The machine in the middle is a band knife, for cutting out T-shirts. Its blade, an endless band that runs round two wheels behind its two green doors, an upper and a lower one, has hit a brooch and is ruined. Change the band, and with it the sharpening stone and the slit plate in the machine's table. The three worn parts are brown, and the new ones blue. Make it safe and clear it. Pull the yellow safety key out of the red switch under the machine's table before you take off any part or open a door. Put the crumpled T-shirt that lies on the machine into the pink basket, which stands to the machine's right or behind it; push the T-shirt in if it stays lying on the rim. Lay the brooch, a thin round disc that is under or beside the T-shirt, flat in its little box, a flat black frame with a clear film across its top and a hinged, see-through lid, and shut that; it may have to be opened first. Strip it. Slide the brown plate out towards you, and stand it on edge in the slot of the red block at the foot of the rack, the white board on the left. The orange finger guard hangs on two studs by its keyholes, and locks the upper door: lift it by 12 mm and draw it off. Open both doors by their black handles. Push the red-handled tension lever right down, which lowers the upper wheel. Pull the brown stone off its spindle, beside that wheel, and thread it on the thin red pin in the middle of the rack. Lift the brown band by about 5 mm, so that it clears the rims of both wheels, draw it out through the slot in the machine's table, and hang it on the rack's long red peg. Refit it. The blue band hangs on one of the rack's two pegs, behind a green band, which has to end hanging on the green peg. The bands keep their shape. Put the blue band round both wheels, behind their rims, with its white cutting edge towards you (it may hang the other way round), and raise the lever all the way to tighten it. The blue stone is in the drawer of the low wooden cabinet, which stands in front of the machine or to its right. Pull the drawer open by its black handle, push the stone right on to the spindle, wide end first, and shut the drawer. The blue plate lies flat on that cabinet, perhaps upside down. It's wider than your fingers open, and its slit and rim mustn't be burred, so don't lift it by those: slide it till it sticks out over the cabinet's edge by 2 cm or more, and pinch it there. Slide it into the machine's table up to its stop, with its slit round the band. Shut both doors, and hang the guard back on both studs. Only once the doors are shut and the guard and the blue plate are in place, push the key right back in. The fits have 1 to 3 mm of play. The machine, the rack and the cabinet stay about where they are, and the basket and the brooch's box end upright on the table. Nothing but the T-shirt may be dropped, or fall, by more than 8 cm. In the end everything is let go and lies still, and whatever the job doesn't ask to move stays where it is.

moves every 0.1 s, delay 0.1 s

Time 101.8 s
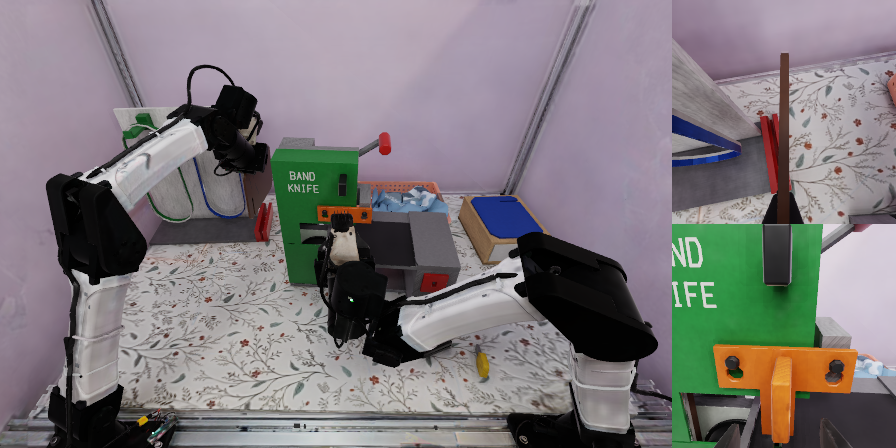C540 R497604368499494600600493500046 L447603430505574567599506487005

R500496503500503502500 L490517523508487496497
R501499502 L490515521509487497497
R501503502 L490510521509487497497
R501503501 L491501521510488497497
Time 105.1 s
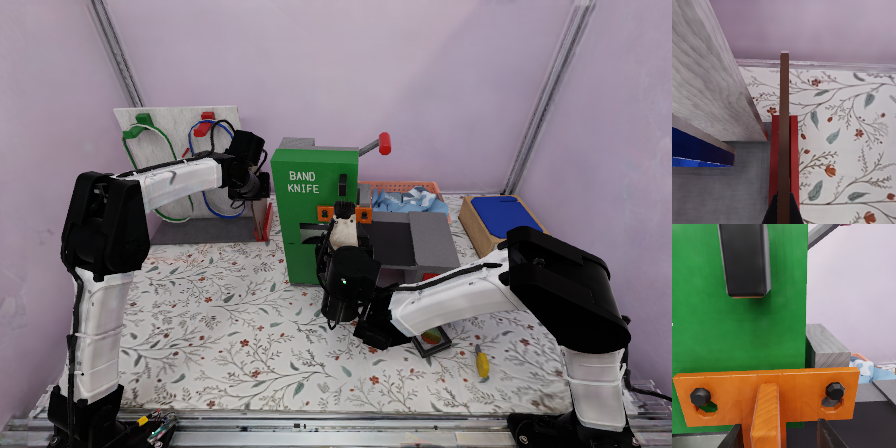C540 R500603375508494599600496491043 L442626437495571571600501506005

R496499503 L501505499
R495500501 L501503499
R495500501 L501503500
R496500501 L500507499
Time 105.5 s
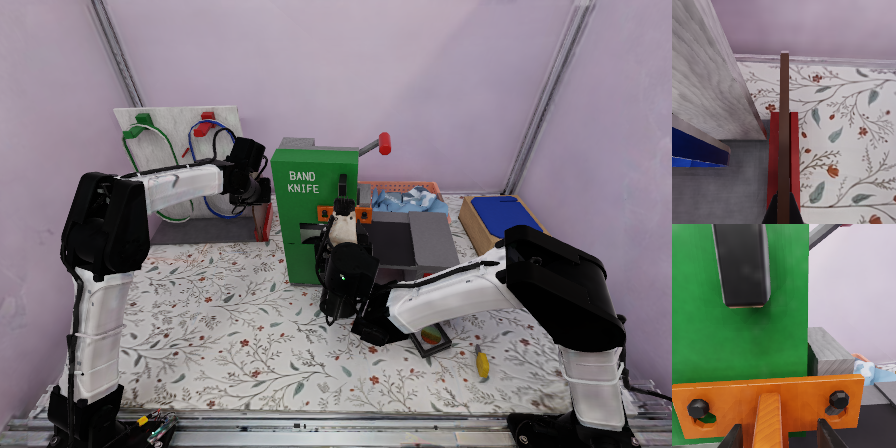C540 R499602377510493599600498490043 L442630437496570571600500506005

R498500500 L501507499
R499499500500499500460 L501504499
R499499500500499500460 L500504497
R499499500500500500473 L500505496
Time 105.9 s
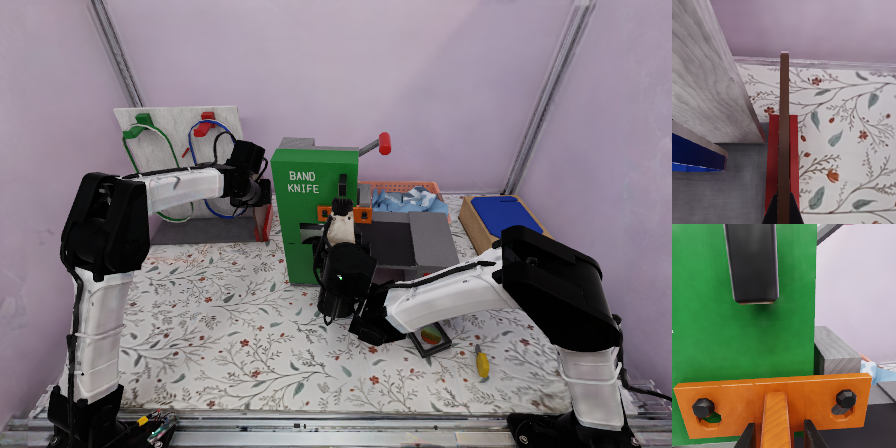C540 R498602377509493599600498491020 L442630438496569573600499506005

R500499500500500500489 L500505496
R500499500500500500489 L501505495
R500499500500500500489 L501505495
L500505495
